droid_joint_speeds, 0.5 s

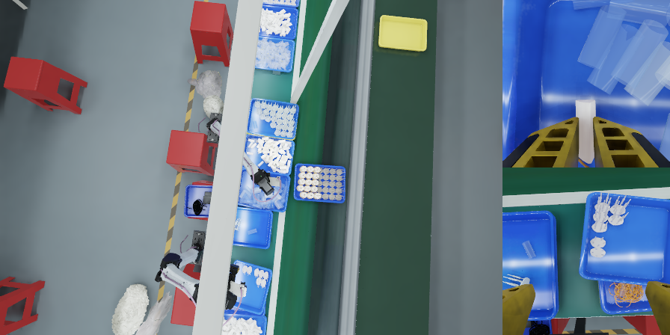R joints -12 77 98 -83 -6 -10, 277 -447 305, 49 -1 -87, -2 -100 0, 94. L joints -44 136 111 -48 -18 -44, 414 76 29, 42 4 -91, 6 -100 -1, 10. Camera 303 -4 1453, -1 11 -99, 99 12 0

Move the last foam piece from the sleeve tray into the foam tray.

[0.00, 0.00, 0.00, 0.00, 0.00, 0.00, 0.00, 0.01, 0.01, 0.29, -0.28, 0.00, 0.01, 0.91]
